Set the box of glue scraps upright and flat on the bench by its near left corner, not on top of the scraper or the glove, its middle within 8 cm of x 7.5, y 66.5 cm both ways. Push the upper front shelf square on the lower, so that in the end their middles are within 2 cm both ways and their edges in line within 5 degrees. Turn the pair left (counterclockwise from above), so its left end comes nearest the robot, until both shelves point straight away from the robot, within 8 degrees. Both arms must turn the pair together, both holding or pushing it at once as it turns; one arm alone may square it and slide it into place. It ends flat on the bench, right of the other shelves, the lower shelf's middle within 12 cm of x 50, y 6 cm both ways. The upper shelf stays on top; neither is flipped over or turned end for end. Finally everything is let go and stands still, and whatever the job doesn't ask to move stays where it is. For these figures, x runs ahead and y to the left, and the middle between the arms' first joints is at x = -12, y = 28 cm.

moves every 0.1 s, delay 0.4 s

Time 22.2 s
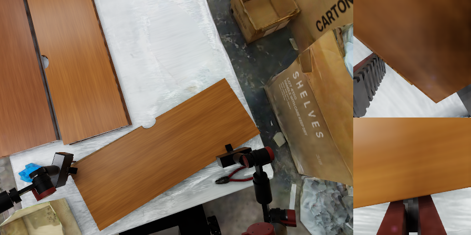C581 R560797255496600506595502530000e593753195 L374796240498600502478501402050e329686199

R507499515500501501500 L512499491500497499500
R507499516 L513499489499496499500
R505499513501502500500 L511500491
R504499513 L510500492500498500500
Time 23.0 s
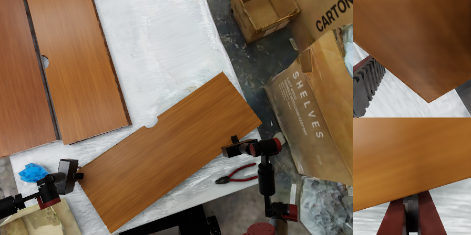C581 R567797265496600506596502527000e594751201 L382795233498600502488501401051e330687200

R505499517 L512499491500496499500
R503499513501501500500 L510500493499498499508e505498505
R500499507 L502503497e502498502
R499499501 L495505500
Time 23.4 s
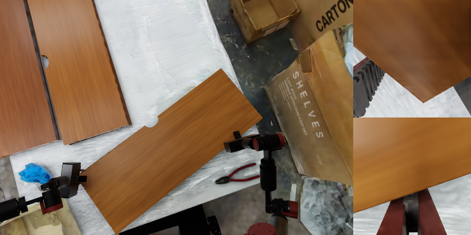C581 R570797270495600506596503526000e594751205 L386795230498600502493502400051e331687201

L494506500
R500499501 L497507500
R500499501 L500507499
R500500503 L507503498500499500500
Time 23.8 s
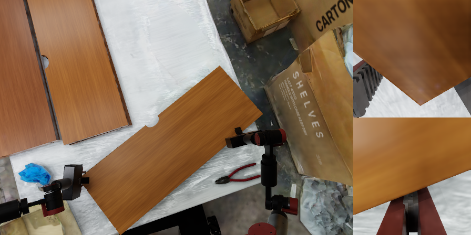C581 R571797274496600506597503525000e594750208 L388795228499600501496501400051e332687201

R500500504 L513499497
R502499510500501501500 L513499494500498500500
R504499516501502500500 L514499492500498500500
R502499516 L513499492500498499500
